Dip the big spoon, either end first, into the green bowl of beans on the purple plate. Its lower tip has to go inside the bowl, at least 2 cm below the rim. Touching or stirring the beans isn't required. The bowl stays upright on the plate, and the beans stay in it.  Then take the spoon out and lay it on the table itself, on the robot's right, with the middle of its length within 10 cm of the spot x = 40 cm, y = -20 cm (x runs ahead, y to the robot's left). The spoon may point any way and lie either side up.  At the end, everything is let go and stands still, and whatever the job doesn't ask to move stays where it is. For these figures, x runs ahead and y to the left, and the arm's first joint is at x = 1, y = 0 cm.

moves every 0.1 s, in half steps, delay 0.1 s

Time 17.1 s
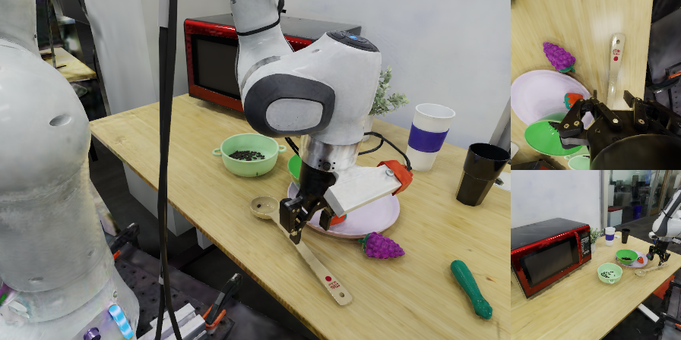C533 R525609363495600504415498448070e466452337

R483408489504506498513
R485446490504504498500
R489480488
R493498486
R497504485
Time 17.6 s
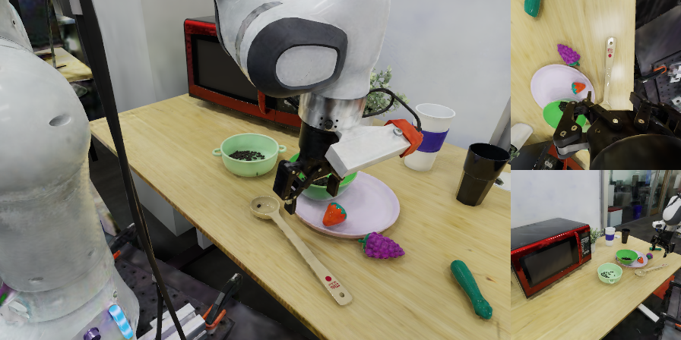C533 R524594363496600507414500449088e453446323

R500504487
R502502488
R504500493
R504500498
hold
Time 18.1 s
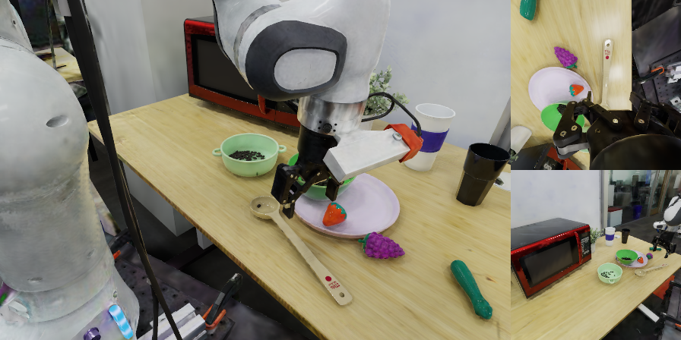C533 R523595361495600506413499450088e453446322

hold
hold
hold
hold
hold
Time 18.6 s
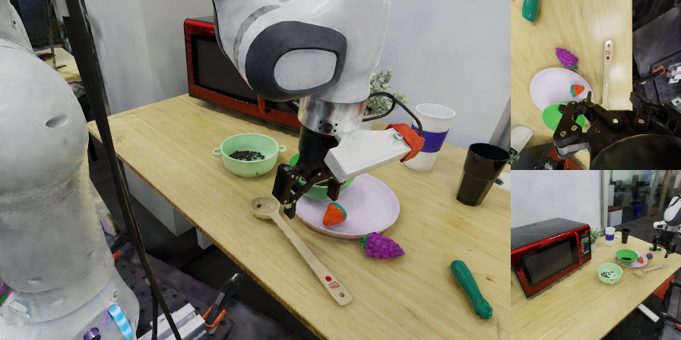C533 R524595361496600506413500450088e453446322

hold
hold
hold
hold
hold
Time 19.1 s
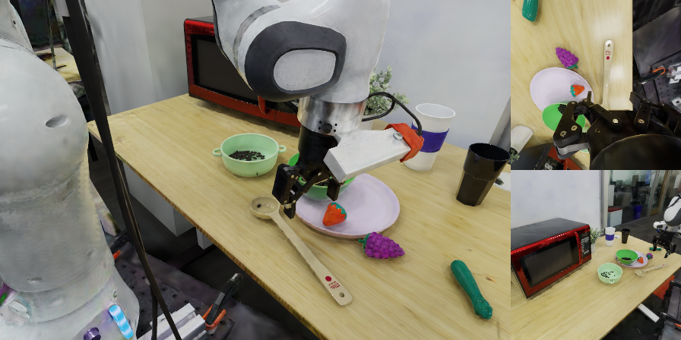C533 R524595361496600506413500450088e453446322

hold
hold
hold
hold
hold
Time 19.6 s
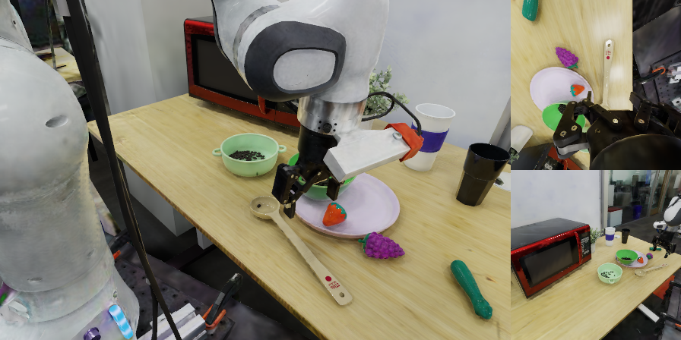C533 R524595361496600506413500450088e453446322

done
